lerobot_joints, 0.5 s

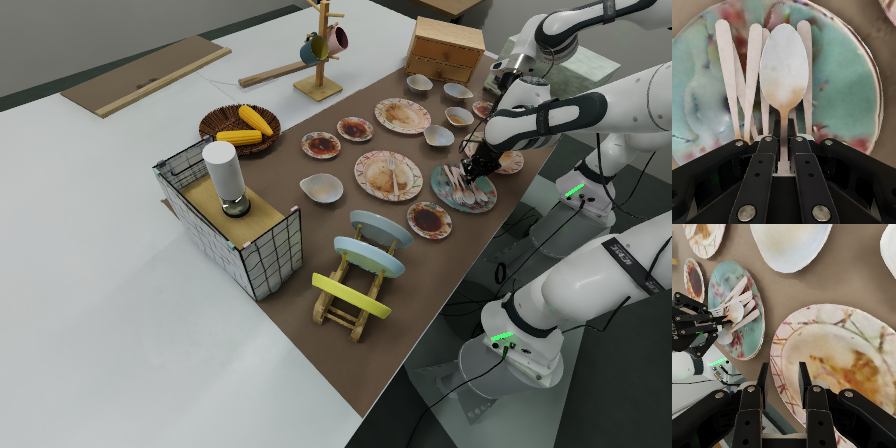R joints 7 -6 7 -138 49 118 -32, 401 -125 121, -20 61 -76, 23 -73 -65, 30. L joints -19 -9 -23 -147 -5 137 8, 333 107 42, -2 1 -100, -71 -71 1, 8. Camera 263 988 723, 31 -50 -81, -74 -66 11
{"right_j1.pos": 7.0, "right_j2.pos": -6.1, "right_j3.pos": 6.6, "right_j4.pos": -138.0, "right_j5.pos": 48.8, "right_j6.pos": 118.4, "right_j7.pos": -32.3, "right_grip.pos": 35, "left_j1.pos": -19.4, "left_j2.pos": -8.6, "left_j3.pos": -23.2, "left_j4.pos": -146.7, "left_j5.pos": -4.9, "left_j6.pos": 137.0, "left_j7.pos": 8.3, "left_grip.pos": 10}

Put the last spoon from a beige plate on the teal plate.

{"right_j1.pos": 7.0, "right_j2.pos": -6.1, "right_j3.pos": 6.6, "right_j4.pos": -138.0, "right_j5.pos": 48.8, "right_j6.pos": 118.4, "right_j7.pos": -32.3, "right_grip.pos": 34, "left_j1.pos": -19.0, "left_j2.pos": -10.3, "left_j3.pos": -24.0, "left_j4.pos": -147.7, "left_j5.pos": -6.1, "left_j6.pos": 137.1, "left_j7.pos": 8.7, "left_grip.pos": 0}
